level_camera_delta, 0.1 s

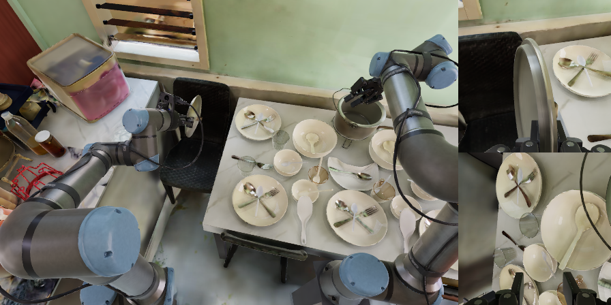R 450 757 734, -63 78 1, 78 63 -1, 42. L -180 805 702, 39 68 62, 88 -7 -47, 16. Camera 1075, -2 83 55, 100 3 0

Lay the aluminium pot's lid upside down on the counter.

R586504502508475485501 L430509494498497525488
